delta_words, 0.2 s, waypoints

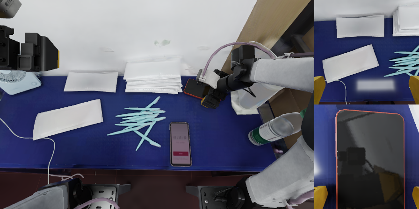R 212 522 337, -31 89 33, 39 -19 90, 94. L -268 221 219, 0 88 48, 100 1 -3, 94. Camera 549, 0 89 46, 100 1 0

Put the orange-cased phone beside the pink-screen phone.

R down 5 away 15 tipaway 0 L right 0 tipaway 0
